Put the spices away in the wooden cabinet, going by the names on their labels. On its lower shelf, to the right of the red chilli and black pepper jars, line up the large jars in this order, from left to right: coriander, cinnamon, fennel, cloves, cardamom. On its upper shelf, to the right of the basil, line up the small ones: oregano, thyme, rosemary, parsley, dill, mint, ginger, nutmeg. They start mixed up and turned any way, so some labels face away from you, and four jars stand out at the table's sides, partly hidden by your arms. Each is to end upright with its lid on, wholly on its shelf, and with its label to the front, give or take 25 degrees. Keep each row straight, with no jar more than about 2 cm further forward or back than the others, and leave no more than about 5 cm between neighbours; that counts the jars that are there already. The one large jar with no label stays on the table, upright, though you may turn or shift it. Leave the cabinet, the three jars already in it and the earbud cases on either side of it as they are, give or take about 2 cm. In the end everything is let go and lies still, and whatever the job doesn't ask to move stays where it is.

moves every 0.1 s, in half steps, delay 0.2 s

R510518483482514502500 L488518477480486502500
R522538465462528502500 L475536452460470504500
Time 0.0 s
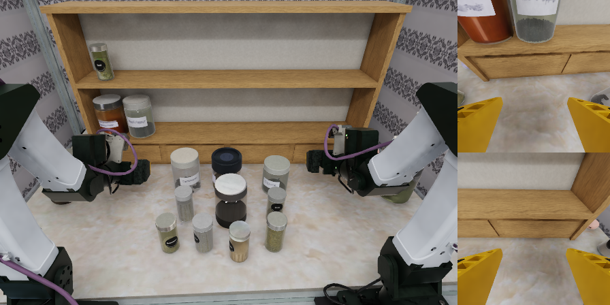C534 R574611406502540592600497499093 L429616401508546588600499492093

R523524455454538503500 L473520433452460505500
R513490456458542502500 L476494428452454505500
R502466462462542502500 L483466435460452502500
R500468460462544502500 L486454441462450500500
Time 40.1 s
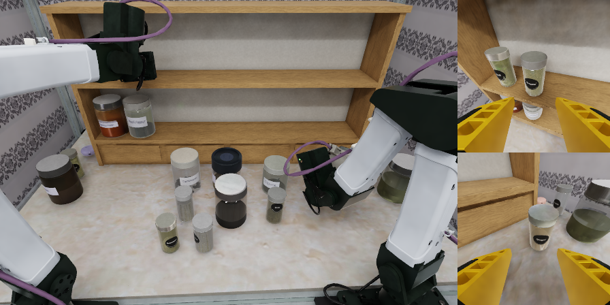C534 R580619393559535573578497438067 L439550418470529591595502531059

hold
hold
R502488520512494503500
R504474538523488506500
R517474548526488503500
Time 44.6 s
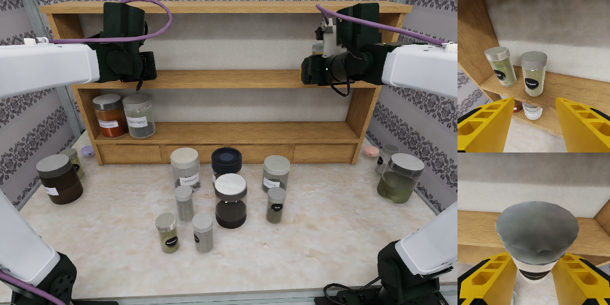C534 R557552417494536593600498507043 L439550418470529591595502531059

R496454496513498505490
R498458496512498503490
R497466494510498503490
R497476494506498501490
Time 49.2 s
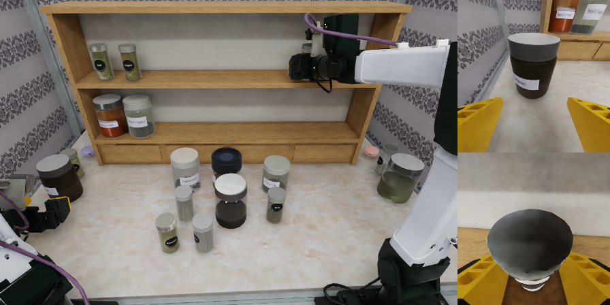C534 R556555436492528596600499508062 L386619371504529596600497497092

R500512498 L494492503
R500512498 L494494501
R500512498 L498496500
R500512498
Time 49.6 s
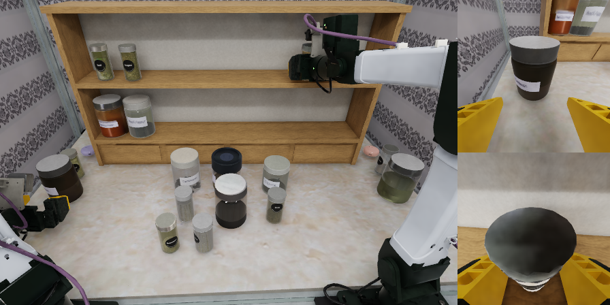C534 R556555437492529595600499508062 L385618371504528596600498496092

R500510498
R500510498
R500510498
R500508498
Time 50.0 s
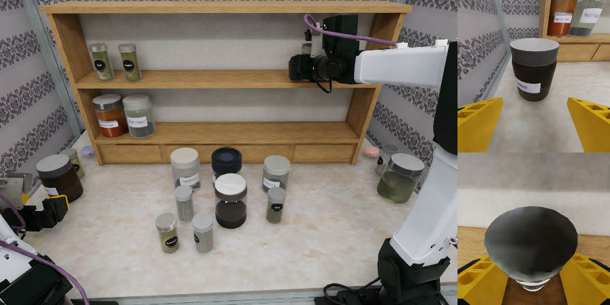C534 R556556436492529595600499509062 L385618371505527596600499495092

R500506498
R500504498
hold
hold
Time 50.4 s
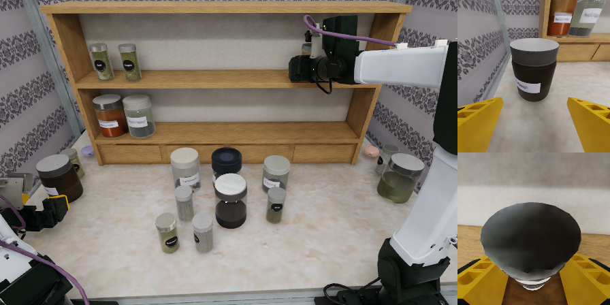C534 R556556436492530595600499509062 L385618371505527596600499495092

hold
hold
hold
hold
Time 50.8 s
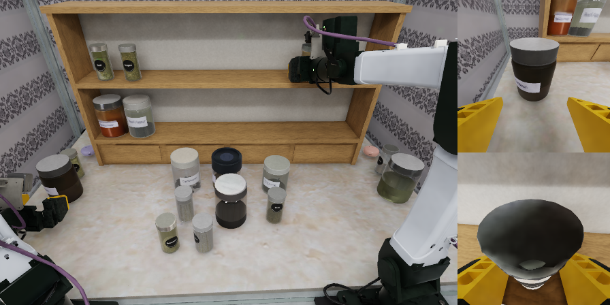C534 R556557436492530595600499509062 L385618371505527596600499495092

hold
R505492471498502500500 L485486526509498509500
R510484445496502500500 L469474552518498516500
R513464414 L468480574522496514500
R517436392504502502500 L475486583521494510500
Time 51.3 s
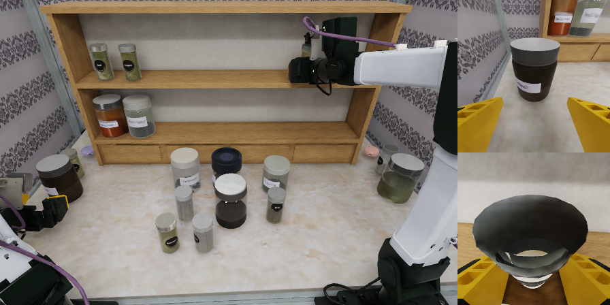C534 R556559435492532594600499509062 L385618373505526596600499495092

R511434410508502503500 L488496578517494506500
R501446436510500503500 L496502573514494502500
R498470466506502501500 L506514552506496497500
R500490482 L515530531499498494500
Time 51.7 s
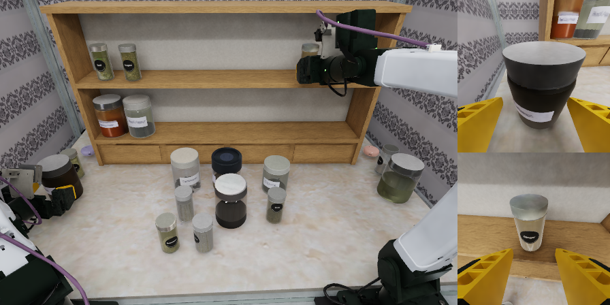C534 R558553422492532594600499509062 L384620385508521597600501491092

R503488488 L511520513497496494500
R503480488 L503510506
R503478490504504502500 L494500505502494502500
R503478490504504502500 L494498503502494502500
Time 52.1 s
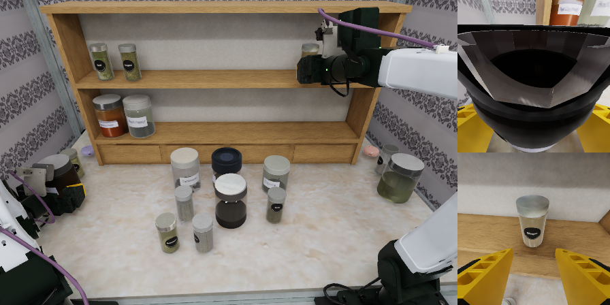C534 R558553421491532594600499510062 L386624390511522597599498489092

R503478490506502501500 L494498503502494502500
R503476492506502503500 L496500502
R501478494506502503500
R500488498
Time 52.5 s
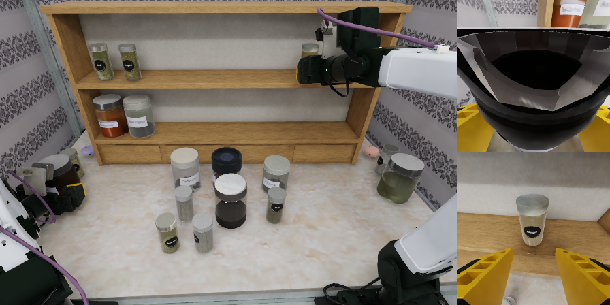C534 R558552420492533594600498509062 L386624390509521597600499491092

R498496502 L502502500500500500460
L502502500500500498460
L502502498500500498460
L502502498498500498460
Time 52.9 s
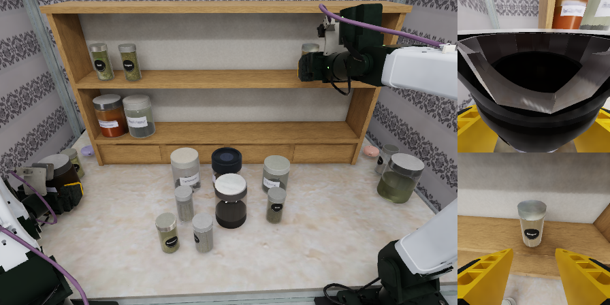C534 R558550419493531595600498508062 L386623390508520598600500492078

L502502498498500498460
hold
hold
L504498496493502495490
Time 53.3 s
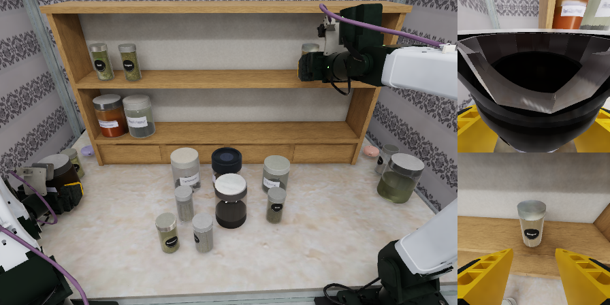C534 R558550419493531595600499508062 L385623390508520598600499492078

L507496493489502491490
L507474491491502491490
L507452491493502493490
L503436494502502502490
L496424500511502511490
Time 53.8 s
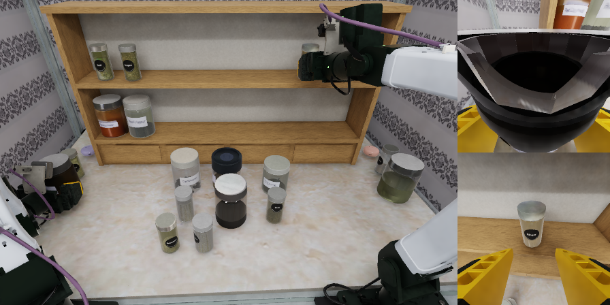C534 R558550419493530595600499508062 L386623390509524597600495492078

L494438503513502513490
L496454502511502511490
L496462500511502511490
L496460502511502511490
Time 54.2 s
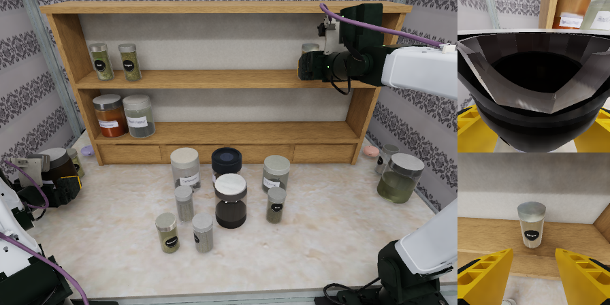C534 R558550419493530595600499508062 L387618390509525596600494492078

L494456503513502513490
L494454503513502513490
L494458503513502513490
L496468502511502511490
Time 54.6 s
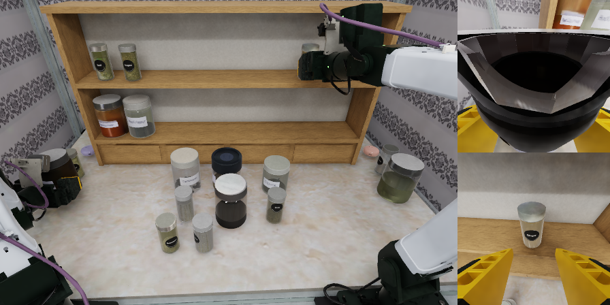C534 R558550419493530595600499508062 L387618389509526596599493493078

L500482502507502507490
L502488502507504505490
L502490502504504504490
L502490502504504504490
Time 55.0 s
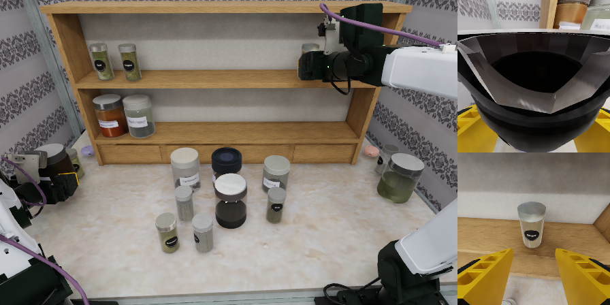C534 R558550419493530595600499508062 L386614389508523597600496493078

L502496502
hold
hold
hold
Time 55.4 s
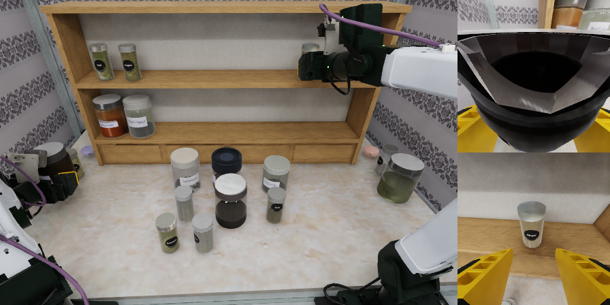C534 R558550419493530595600499508062 L386613390509522597600497491078

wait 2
L498500502496478496490
L500498502491458493490
L532492501485446494490
L562484499483444494490
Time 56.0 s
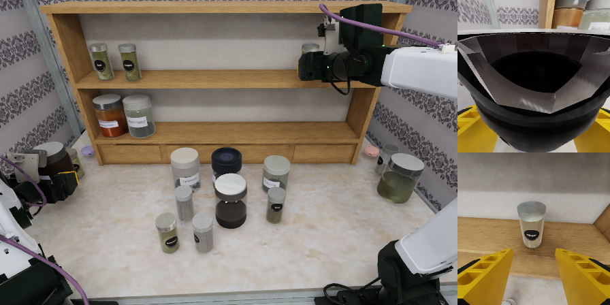C534 R558550419493530595600499508062 L386613389506522597600498495078

L576482496484448498490
L571490490482448498490
L563494489482446500490
L557492488484446502490
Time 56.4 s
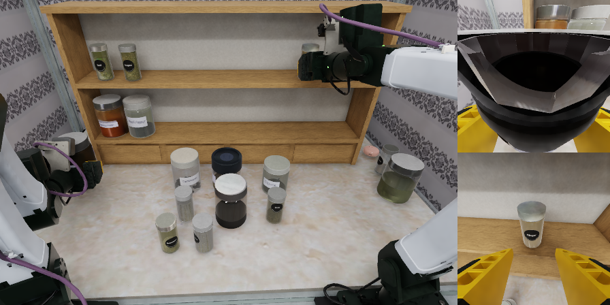C534 R558550419493530595600499508062 L401607391495524597600500505078

L561480491488448503490
L564462499494450505490
L574440512503456506490
L583422519510462503490
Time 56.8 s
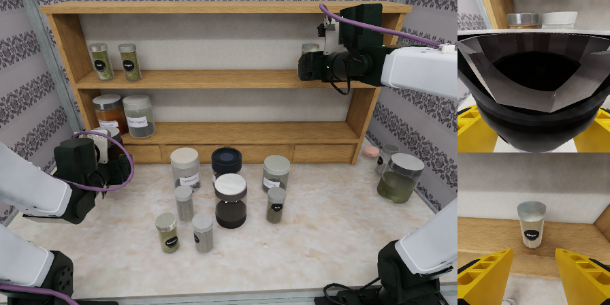C534 R558550419493530595600499508062 L425602391486528595599504514078

L568430515510462501490
L556450512504462502490
L557472506498458504490
L567482503497454508490
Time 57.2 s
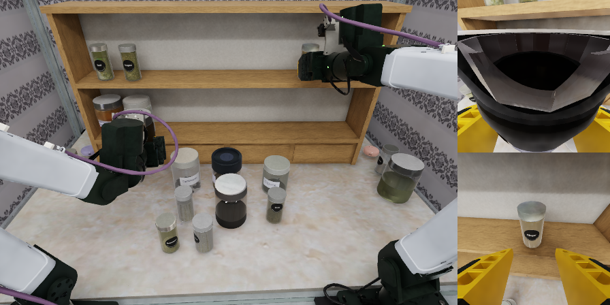C534 R558550419493530595600499508062 L445590395482522596598502518078

L595490504497454508490
L609496502499456510490
L617508504499458514490
L619520499500462516490
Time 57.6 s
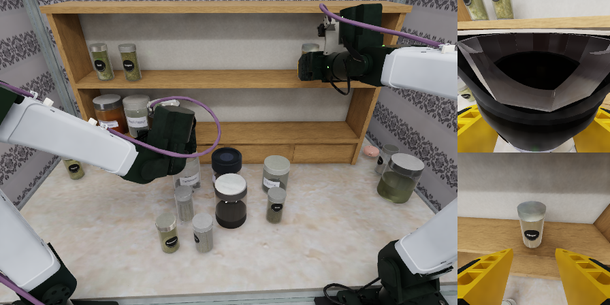C534 R558550419493530595600499508062 L464585398474522594596501526078

L601520503500470516490
L583516503502476516490
L548508519504480516490
L530502537506482515490
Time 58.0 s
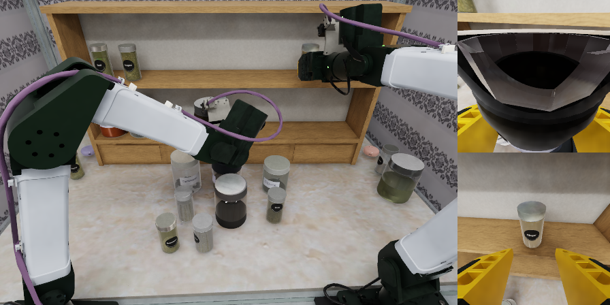C534 R558550419493530595600499508062 L492587402470525592595497531078

L494510541506482519490
L470518541504480522490
L463516526502480522490
L471512513502482520490
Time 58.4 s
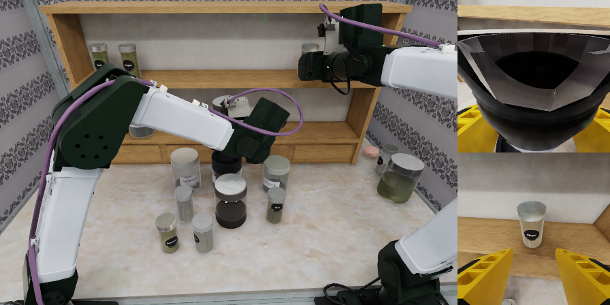C534 R558550419493530595600499508062 L501587406471524592595494531078

L482508502502486518490
L488506497502486516490
L487506495502486516490
L487508495502486516490
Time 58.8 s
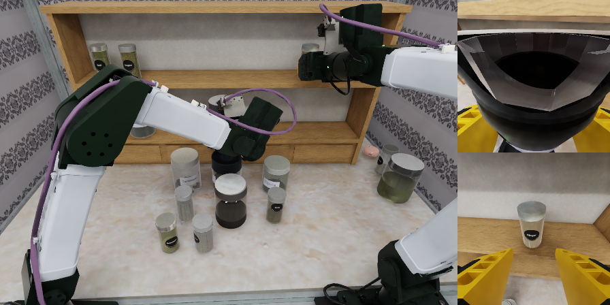C534 R558550419493530595600499508062 L498589410467523592594497534078

L483506494502486516490
L481502492501488514490
L483494492503488512490
L487490493503492508490
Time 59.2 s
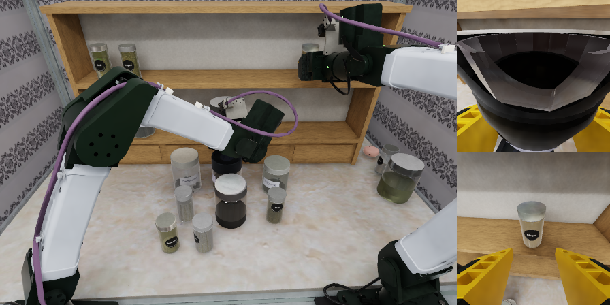C534 R558550419493530595600499508062 L498590411466523591593498535078

L492494497502494504490
L496500496
hold
hold
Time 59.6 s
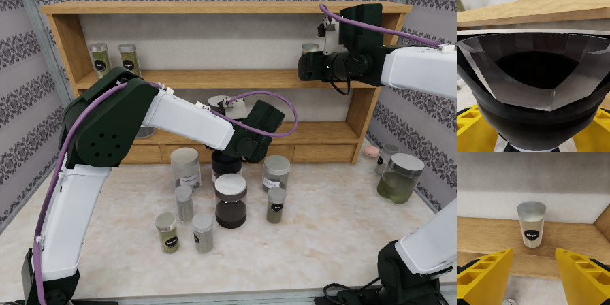C534 R558550419493530595600499508062 L496589410460520590592503540078

hold
hold
hold
hold
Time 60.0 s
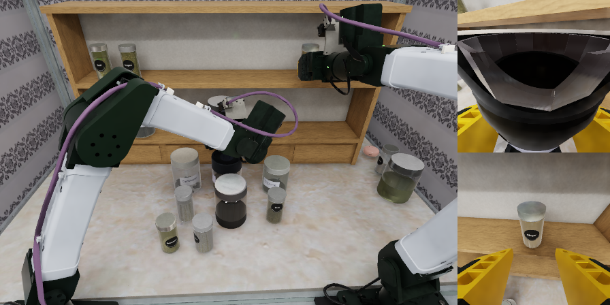C534 R558550419493530595600499508062 L495589410460520589591503540078

L499502526500504498490
L496502553
L494508561
L491510563
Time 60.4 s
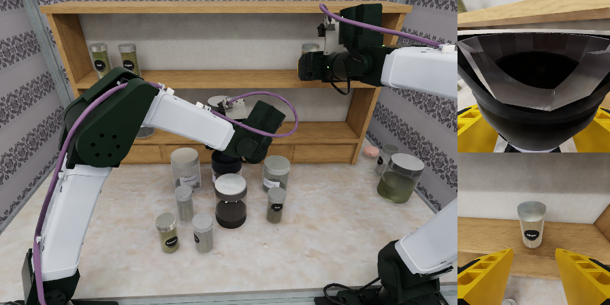C534 R558550419493530595600499508062 L496589411460520590592503540078

L490508555502504496490
L499504548503506494490
L505502546503506492490
L507500546503508492490
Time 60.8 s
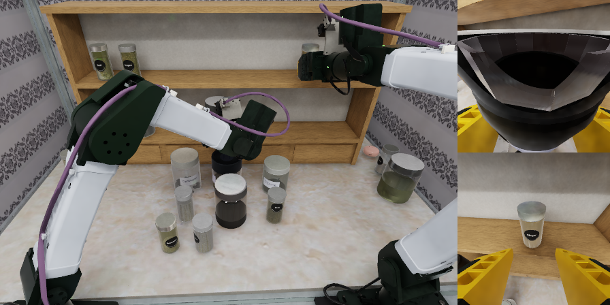C534 R558550419493530595600499508062 L493593417458520589591506541078

L503506548503508494490
L501512550501508494490
L500522556502508496490
L498526561500508496490
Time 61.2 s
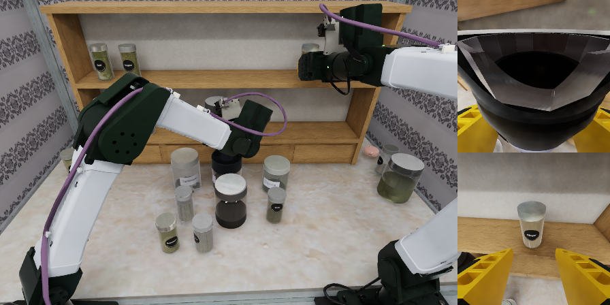C534 R558550419493530595600499508062 L492595423458521589591506541078

L498522559500506496490
L498522555498506496490
L497526549498508498490
L497528545496510500490
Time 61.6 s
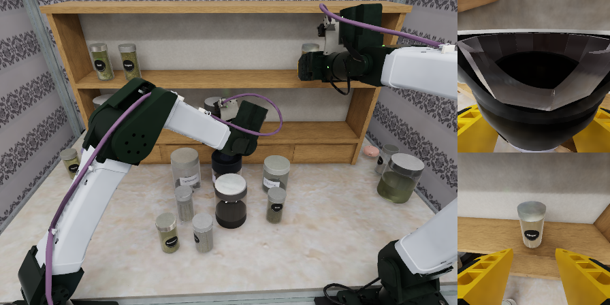C534 R558550419493530595600499508062 L491598429458520588590505542078

L500530540496510500490
L504532538494508501490
L503514530496508500490
L502498520498510498490
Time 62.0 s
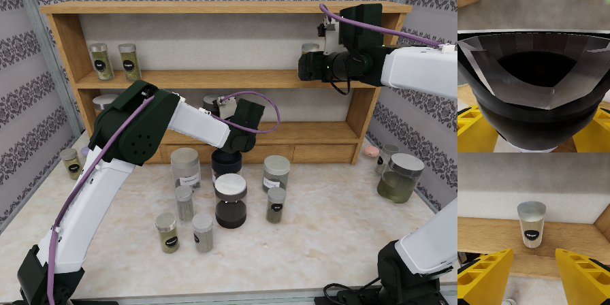C534 R558550419493530595600499508062 L490598434457519588590503543078

L501498514496510500490
L499498514496510500490
L501500514496510500490
L499500514496510500490
L499498514496510500515
L499498514496510500515
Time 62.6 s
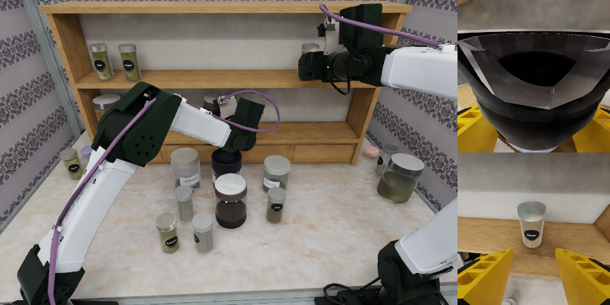C534 R558550419493530595600499508062 L491598435457519588590502544078

L501500512498510498514
L503500508498508496500
L504502504498506498500
hold
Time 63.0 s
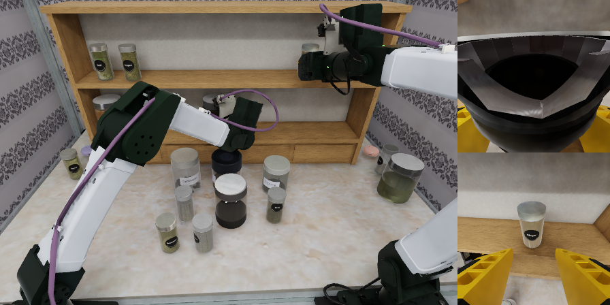C534 R558550419493530595600499508062 L491598437459519589591503542092

L498498500
L496494498
L496494498
L496496496
